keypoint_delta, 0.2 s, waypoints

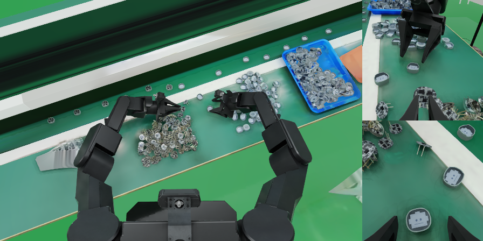R 137 1190 515, -74 65 19, 23 -1 97, 49. L -16 1137 482, 97 23 7, 9 -7 -99, 10. Camera 1226, 0 94 35, 100 0 0

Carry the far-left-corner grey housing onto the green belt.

R493513500500499494502501502 L500500500499501504500500495
